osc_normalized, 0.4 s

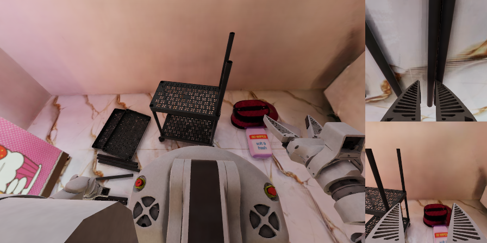R 339 -263 539, 94 -1 -35, 0 -100 2, 119. L 136 612 32, 1 39 -92, -100 2 0, 35. Base. Head 5 55. Camera 39 32 950, 56 9 -82, 7 -100 -6

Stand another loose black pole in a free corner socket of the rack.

[0.000, 0.000, 0.000, 0.000, 0.000, 0.000, -0.98, 0.001, -0.049, -0.025, -0.007, 0.000, -0.003, 0.40, 0.000, 0.000, 0.000, 0.000, 0.000]
